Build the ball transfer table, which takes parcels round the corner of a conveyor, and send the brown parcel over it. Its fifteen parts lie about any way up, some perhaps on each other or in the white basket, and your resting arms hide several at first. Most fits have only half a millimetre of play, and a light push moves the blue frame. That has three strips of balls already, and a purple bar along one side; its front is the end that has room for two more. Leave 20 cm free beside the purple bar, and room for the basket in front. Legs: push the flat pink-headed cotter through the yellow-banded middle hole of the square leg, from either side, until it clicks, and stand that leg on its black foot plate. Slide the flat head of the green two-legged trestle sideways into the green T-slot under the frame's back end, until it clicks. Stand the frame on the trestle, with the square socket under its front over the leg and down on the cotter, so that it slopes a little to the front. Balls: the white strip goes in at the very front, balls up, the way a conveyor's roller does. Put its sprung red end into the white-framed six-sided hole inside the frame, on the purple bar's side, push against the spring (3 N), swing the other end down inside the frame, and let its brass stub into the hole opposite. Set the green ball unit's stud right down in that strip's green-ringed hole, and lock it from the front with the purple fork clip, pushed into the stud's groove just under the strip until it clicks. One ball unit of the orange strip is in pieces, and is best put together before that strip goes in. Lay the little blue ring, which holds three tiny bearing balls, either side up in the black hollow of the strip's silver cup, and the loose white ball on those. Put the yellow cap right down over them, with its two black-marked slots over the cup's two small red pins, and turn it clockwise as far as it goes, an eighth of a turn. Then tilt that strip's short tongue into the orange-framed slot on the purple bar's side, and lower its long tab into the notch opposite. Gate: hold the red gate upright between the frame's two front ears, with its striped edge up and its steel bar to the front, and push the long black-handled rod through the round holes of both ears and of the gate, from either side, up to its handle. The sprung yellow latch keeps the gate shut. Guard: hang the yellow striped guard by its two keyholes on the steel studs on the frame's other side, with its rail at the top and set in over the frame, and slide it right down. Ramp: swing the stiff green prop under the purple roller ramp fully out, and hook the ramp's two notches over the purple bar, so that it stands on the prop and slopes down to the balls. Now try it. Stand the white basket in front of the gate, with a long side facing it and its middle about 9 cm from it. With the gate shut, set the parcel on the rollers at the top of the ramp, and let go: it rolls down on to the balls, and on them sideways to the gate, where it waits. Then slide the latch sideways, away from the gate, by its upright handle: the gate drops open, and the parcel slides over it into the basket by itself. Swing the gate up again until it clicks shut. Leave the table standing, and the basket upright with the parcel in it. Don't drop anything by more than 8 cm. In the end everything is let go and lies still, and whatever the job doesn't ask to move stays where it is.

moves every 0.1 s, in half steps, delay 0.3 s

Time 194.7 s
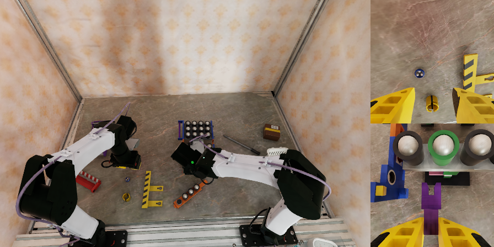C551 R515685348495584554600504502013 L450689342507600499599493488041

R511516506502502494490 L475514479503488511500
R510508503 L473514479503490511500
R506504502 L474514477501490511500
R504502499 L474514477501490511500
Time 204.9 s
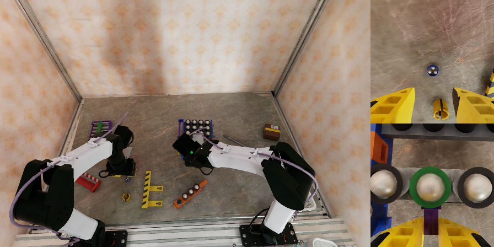C551 R517688358500584554600499502013 L445695337501600500600499498041

R503498505
R503500505
hold
hold
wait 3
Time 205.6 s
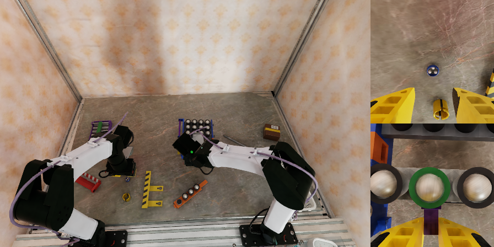C551 R517688359500584554600500501013 L445695337501600500600499498041

R503498505498502499490
R503498509
R502498513496504499490
R502496513
R501496511494502498490
R502496507492502499490
R502496501492500498490
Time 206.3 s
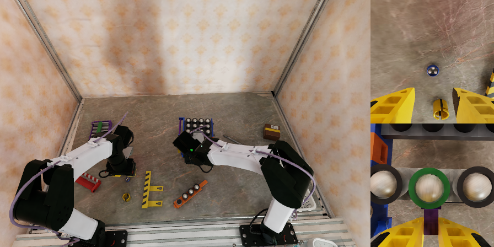C551 R517688362501584554600500499013 L445695337501600500600499498041

R502496494494500498490
R501496490
R502496488
R502496488
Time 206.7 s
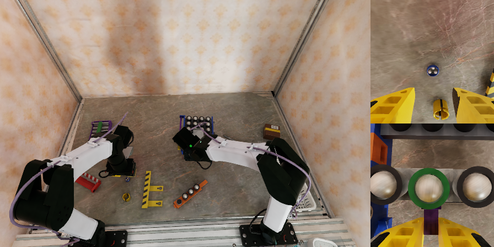C551 R517688364501585553600500497013 L445695337501600500600499498041

R502496488
R501496490
R501498490
R501498490
R501500492
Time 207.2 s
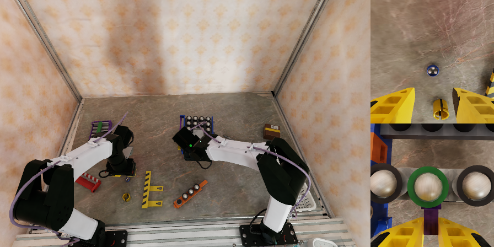C551 R517688364502585553600500497013 L445695337501600500600499498041

R501500492
R498500493
R499500496
hold
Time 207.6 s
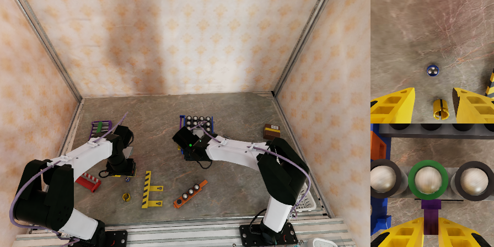C551 R517688363502585552600499497013 L445695337501600500600499498041

R501498503
R499498508
R498498512
R497498516499500502490
R498500520
R498502527500502500490
R497502530
